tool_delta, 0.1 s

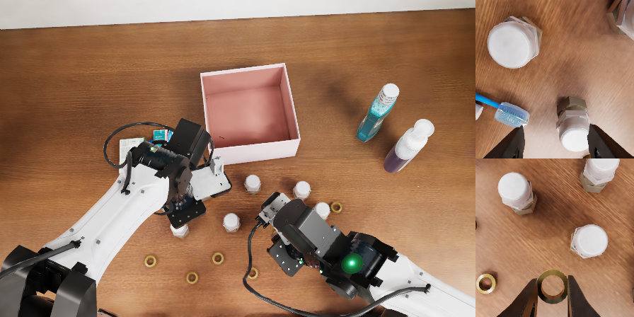R 63 807 168, -35 87 35, 71 0 70, 19. L -122 814 226, 1 100 4, 48 3 -88, 43. Camera 894, -2 93 37, 100 2 0

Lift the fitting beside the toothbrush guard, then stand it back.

R500500500500500500488 L486505498500502470501
